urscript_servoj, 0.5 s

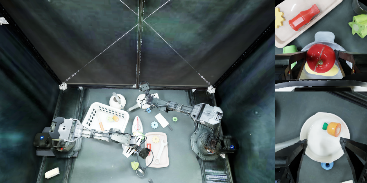R joints -30 21 9 -27 38 55, 298 -54 68, 44 21 -87, 41 -91 -1, 60. L joints -3 20 9 -3 47 33, -31 5 62, -6 -25 -97, -82 57 -10, 49. Camera -167 15 1137, 45 -1 -89, 1 -100 2
servoj([-0.5241, 0.3694, 0.1512, -0.4724, 0.6636, 0.9677]) # right
rq_move(0) # right
servoj([-0.0472, 0.3405, 0.1558, -0.0457, 0.8205, 0.5745]) # left
rq_move(49) # left

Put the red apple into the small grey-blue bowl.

servoj([-0.0496, 0.3465, 0.1677, -0.0458, 0.8117, 0.5721]) # left
rq_move(0) # left
